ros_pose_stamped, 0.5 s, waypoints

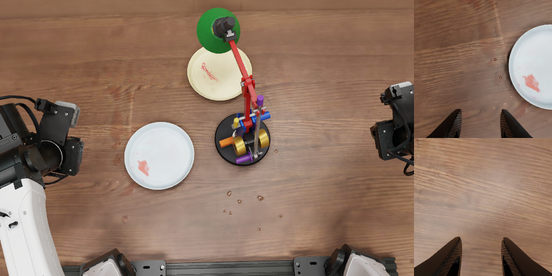R 280 -320 221, 47 4 -88, 20 -98 7, 32. L 268 326 213, 48 -8 -87, -22 -97 -4, 31. Camera 36 40 917, 32 1 -95, -2 -100 -1
right_pose: {position: {x: 0.2805, y: -0.3199, z: 0.2208}, orientation: {x: 0.964, y: 0.106, z: 0.244, w: 0.008}}
right_gripper: {position: 0.0323}
left_pose: {position: {x: 0.2677, y: 0.3259, z: 0.2129}, orientation: {x: 0.961, y: -0.113, z: 0.251, w: 0.011}}
left_gripper: {position: 0.0311}

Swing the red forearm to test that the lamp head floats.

right_pose: {position: {x: 0.2692, y: -0.3142, z: 0.2107}, orientation: {x: 0.958, y: 0.136, z: 0.251, w: -0.015}}
right_gripper: {position: 0.0325}
left_pose: {position: {x: 0.2676, y: 0.3258, z: 0.2128}, orientation: {x: 0.961, y: -0.113, z: 0.251, w: 0.012}}
left_gripper: {position: 0.0319}
